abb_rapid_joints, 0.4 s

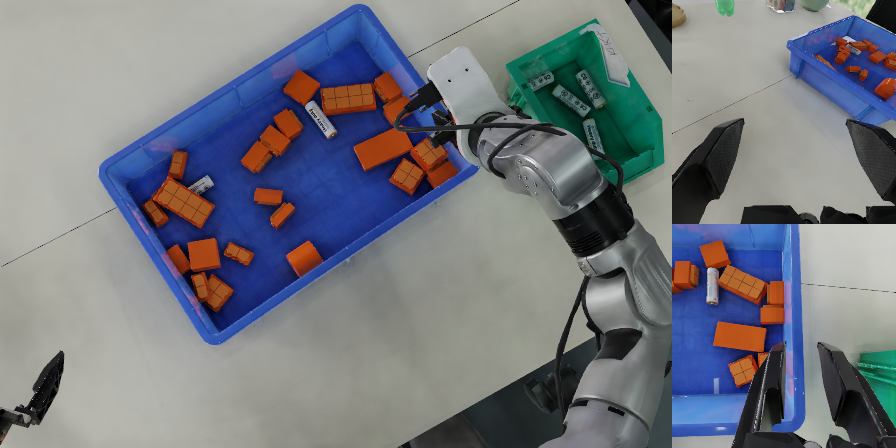R joints -60 -59 28 19 70 67 -9, 398 -251 92, 62 1 -79, 13 -99 9, 23. L joints -31 55 9 34 -25 24 -72, 353 270 111, 65 -64 -41, -63 -75 18, 82. Camera 150 7 1017, 19 -9 -98, -43 -90 0
T_ROB_R: MoveAbsJ [-59.7,-59.5,27.9,19.4,69.9,67.4,-8.8], vmax, fine, tool0;
T_ROB_R: g_MoveTo 22.8;
T_ROB_L: MoveAbsJ [-30.6,55.3,9.5,34.2,-24.9,24.2,-71.7], vmax, fine, tool0;
T_ROB_L: g_MoveTo 81.8;

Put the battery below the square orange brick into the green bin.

T_ROB_R: MoveAbsJ [-58.5,-48.3,26.0,15.1,72.6,63.7,-21.2], vmax, fine, tool0;
T_ROB_R: g_MoveTo 21.5;
